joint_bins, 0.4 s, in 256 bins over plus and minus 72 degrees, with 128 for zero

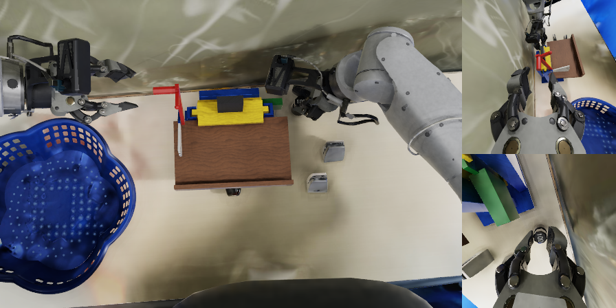R joints -11 -62 12 -60 -23 -42 57, 550 -112 36, 12 41 -91, 96 -27 0, 27. L joints -2 -26 1 -83 51 -57 23, 479 185 251, 16 -90 -40, -96 -4 -29, 35. Camera 189 27 908, 28 0 -96, 0 -100 0

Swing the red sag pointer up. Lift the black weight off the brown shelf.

128 128 128 128 128 128 128 0 127 128 129 128 128 128 128 77
